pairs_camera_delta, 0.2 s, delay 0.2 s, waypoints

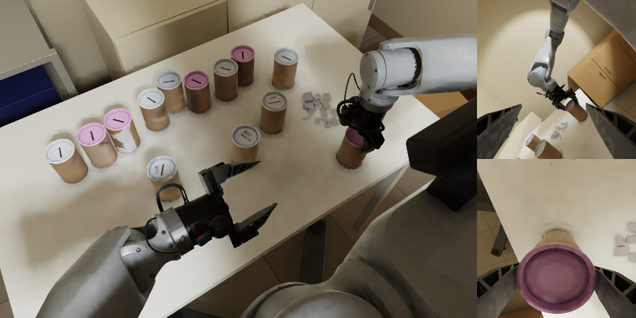R 304 -46 947, 1 54 84, -21 -82 53, 70. L 41 45 648, 84 -45 30, 37 89 27, 83. Camera 852, 0 -54 -84

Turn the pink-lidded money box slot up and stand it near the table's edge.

R: position x=+0 y=+0 z=+1 rotation rx=-0.1 ry=-0.3 rz=-0.4 grip=-12 | L: position x=+0 y=+0 z=+0 rotation rx=-0.7 ry=-0.1 rz=-0.3
